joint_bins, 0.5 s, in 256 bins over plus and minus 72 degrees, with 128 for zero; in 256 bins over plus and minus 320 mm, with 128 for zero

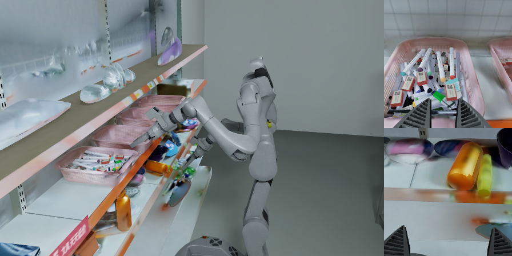R joints -103 0 0 -130 0 -56 0, 284 -227 -230, 65 0 -76, 0 -100 0, 119. L joints 85 57 -45 -130 -113 71 47, 399 392 169, 81 -3 -58, -3 -100 1, 37. Base. Camera -169 1831 803, 18 -92 -34, -98 -20 0

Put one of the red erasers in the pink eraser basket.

128 128 128 128 128 128 128 253 124 175 160 143 105 87 138 80 128 128 128
